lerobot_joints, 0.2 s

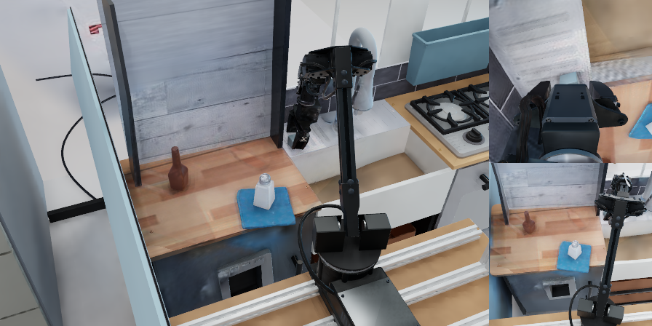R joints -16 44 -8 12 59 76, 400 -88 165, 2 17 -98, -99 17 1, 54. Camera -426 306 896, 71 -23 -67, -32 -95 0
{"j1.pos": -16.1, "j2.pos": 44.5, "j3.pos": -7.9, "j4.pos": 12.5, "j5.pos": 58.8, "j6.pos": 76.1, "grip.pos": 97}

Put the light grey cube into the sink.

{"j1.pos": -16.1, "j2.pos": 44.8, "j3.pos": -7.8, "j4.pos": 12.9, "j5.pos": 58.3, "j6.pos": 75.7, "grip.pos": 25}
